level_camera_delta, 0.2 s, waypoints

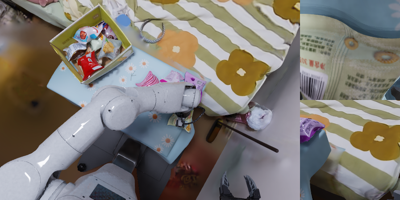R 338 794 -266, 9 58 81, 99 1 -12, 79. L 159 1001 -40, 9 93 -35, 23 32 92, 73. Camera 1039, 0 100 5, 100 0 0

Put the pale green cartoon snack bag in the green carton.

L500500496499500500490
